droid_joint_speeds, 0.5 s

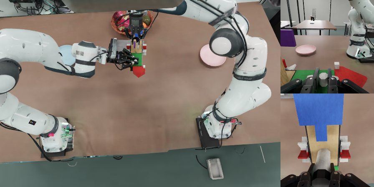R joints 19 34 31 -73 2 90 55, 422 -34 294, -41 6 -91, -12 -99 -1, 31. L joints -27 7 -21 -134 -113 131 143, 312 -27 266, -10 -95 -29, -99 8 6, 16. Camera -203 -15 1121, 34 -2 -94, -8 -100 -1

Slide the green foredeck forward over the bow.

[0.00, 0.00, 0.00, 0.01, 0.00, 0.00, 0.00, 1.00, -0.08, -0.20, -0.07, -0.23, -0.22, 0.02, 0.07, 1.00]
